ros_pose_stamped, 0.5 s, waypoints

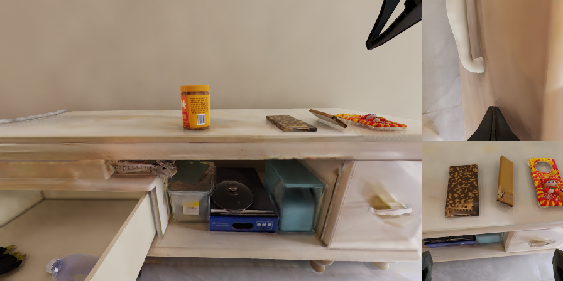R 296 -269 167, 81 -6 -59, -7 -100 0, 97. L 162 401 -200, 41 20 -89, 91 -2 41, 0. Camera 54 -6 105, 95 3 -32, 3 -100 -2
right_pose: {position: {x: 0.2964, y: -0.2694, z: 0.1669}, orientation: {x: 0.890, y: -0.032, z: 0.454, w: 0.018}}
right_gripper: {position: 0.0968}
left_pose: {position: {x: 0.1623, y: 0.4010, z: -0.2004}, orientation: {x: 0.678, y: 0.697, z: 0.220, w: 0.078}}
left_gripper: {position: 0.0000}

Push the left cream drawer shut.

right_pose: {position: {x: 0.2965, y: -0.2693, z: 0.1672}, orientation: {x: 0.890, y: -0.032, z: 0.455, w: 0.018}}
right_gripper: {position: 0.0975}
left_pose: {position: {x: 0.2386, y: 0.4059, z: -0.1998}, orientation: {x: 0.650, y: 0.702, z: 0.270, w: 0.111}}
